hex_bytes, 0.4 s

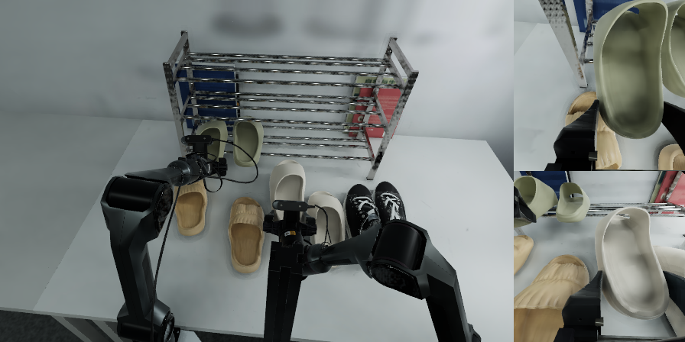R 92 733 536, 7 43 90, 100 0 -7, 85. L -156 702 700, 0 69 72, 100 0 0, 83. Camera 806, 0 72 70, 100 0 0

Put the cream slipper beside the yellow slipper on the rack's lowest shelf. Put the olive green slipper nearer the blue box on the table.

9907F29357F083E81390161E70C5FB6FD82791D92D
